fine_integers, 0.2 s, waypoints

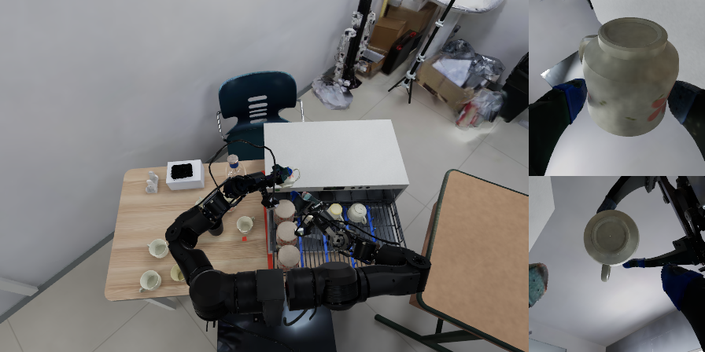R 313 -107 354, 83 56 1, -33 48 81, 91. L 384 -66 367, 44 -79 -44, 22 57 -80, 66. Camera -129 16 1263, 50 -2 -87, -7 -100 -2
31330,-10696,35449,3032,16674,11924,9076,38420,-6576,36737,-270,23055,-12676,6628

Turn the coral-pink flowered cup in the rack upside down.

32007,-10572,35838,2856,16501,11813,9112,38827,-6878,36938,-562,22966,-12831,2556
